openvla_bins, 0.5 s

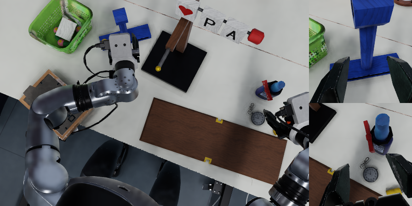R 301 14 717, -26 -51 82, 94 -33 8, 52. L -84 -177 788, -9 -83 55, 100 -10 2, 46. Camera 833, 0 -19 -98

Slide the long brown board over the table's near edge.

92 145 145 88 125 68 186 128 128 128 128 128 128 141
